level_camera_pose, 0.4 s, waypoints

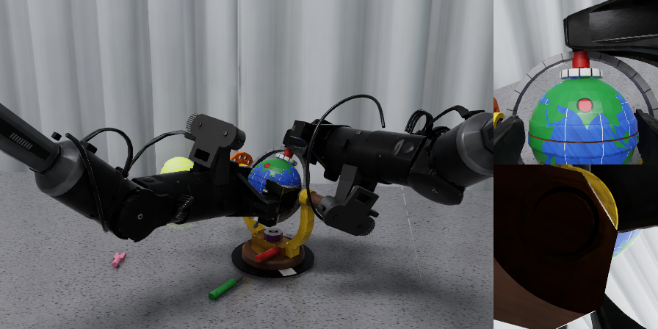R 69 225 760, -59 9 80, -73 -49 -48, 13. L 31 278 740, 71 15 69, 69 5 -72, 79. Camera 391, 0 32 95, 100 0 0
R517556440441509580427451452013 L508570435571515569569505428079

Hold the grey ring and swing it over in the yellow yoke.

R517557440440510580427451452009 L508570435571515569569505428088
